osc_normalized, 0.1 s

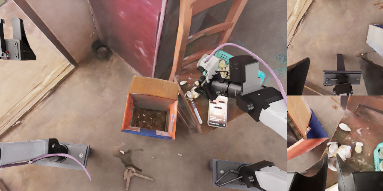R 297 -158 102, 37 64 -67, 82 -56 -9, 14. L 280 407 309, 46 0 -89, 1 -100 1, 87. Camera 67 -1 735, 27 7 -96, 10 -99 -4

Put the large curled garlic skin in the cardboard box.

[-0.056, 0.012, 0.005, -0.029, 0.001, 0.036, 0.84, 0.000, 0.000, 0.000, 0.000, 0.000, 0.000, -1.00]
